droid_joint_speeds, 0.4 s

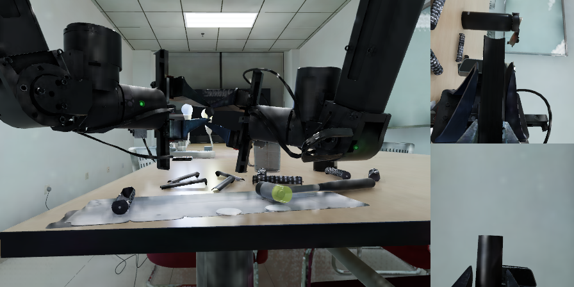R joints 23 128 61 80 -39 103, 449 7 136, 46 87 16, -4 20 -98, 22. L joints -30 111 44 67 18 -90, 403 13 139, 68 -73 -1, 1 0 100, 17. Camera -46 -13 97, 100 2 -2, 2 -100 -1

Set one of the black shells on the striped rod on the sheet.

[0.00, 0.00, 0.00, 0.01, -0.01, 0.00, 1.00, 0.00, 0.01, 0.00, 0.00, 0.01, -0.01, 0.53]
